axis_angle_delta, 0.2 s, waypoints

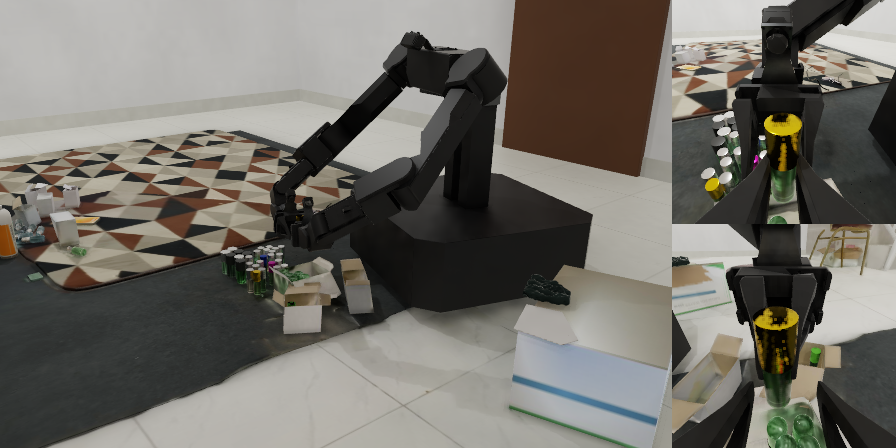R 450 -11 201, 2 98 -18, 100 -2 1, 49. L 444 4 226, -1 -99 -15, -100 1 -1, 18. Camera 954 1681 879, -33 -88 -34, -94 35 0

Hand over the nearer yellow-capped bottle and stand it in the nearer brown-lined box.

right position: -0.3 0.4 -0.9; rotation: 0.99 0.13 0.11 4.9; gripper: 3.5
left position: 0.1 -0.1 -0.1; rotation: -0.99 0.00 0.10 3.4; gripper: 0.6
